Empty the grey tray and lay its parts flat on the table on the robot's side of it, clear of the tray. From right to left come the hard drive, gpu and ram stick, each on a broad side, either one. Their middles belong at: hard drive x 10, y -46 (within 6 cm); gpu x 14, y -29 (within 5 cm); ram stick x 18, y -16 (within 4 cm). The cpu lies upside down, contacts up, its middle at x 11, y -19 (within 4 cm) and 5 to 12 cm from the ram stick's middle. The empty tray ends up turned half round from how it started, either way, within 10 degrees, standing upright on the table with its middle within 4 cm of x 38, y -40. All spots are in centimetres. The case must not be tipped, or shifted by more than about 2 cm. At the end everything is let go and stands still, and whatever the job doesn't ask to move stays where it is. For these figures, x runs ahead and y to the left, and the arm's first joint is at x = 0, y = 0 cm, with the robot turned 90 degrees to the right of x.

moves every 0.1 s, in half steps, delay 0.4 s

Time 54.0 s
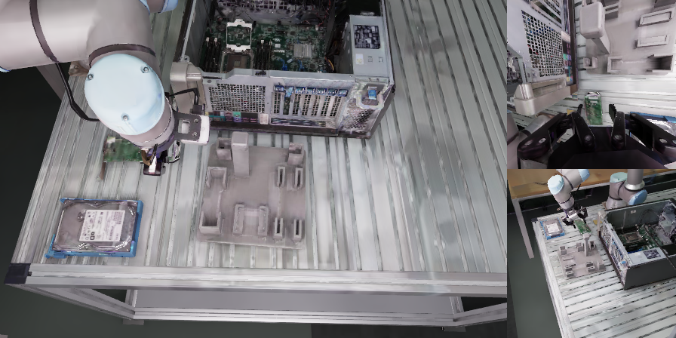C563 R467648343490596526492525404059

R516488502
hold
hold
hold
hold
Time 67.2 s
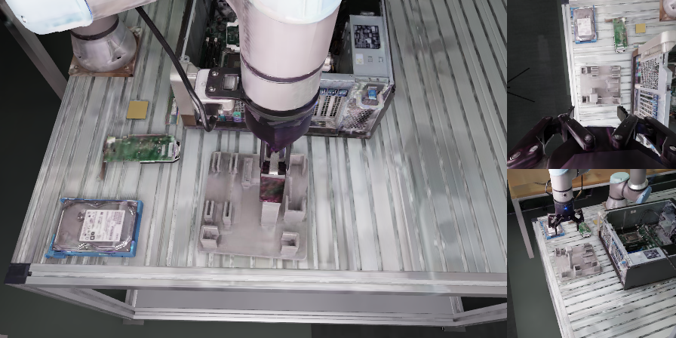C563 R507618315500600500509500600090

done
